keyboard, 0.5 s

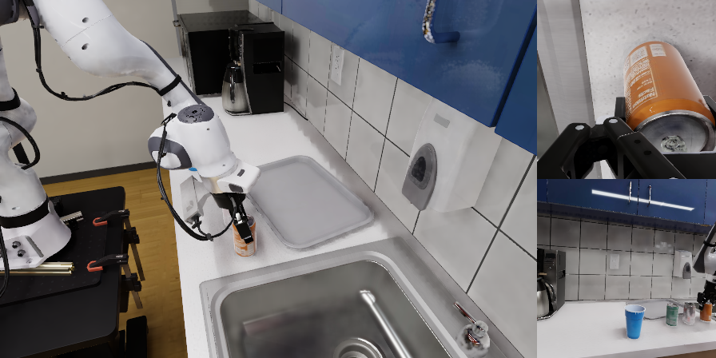R -63 605 645, 24 97 7, -28 0 96, 59. Camera 676, -1 57 82, 100 1 0

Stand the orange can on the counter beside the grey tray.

> s1 x40
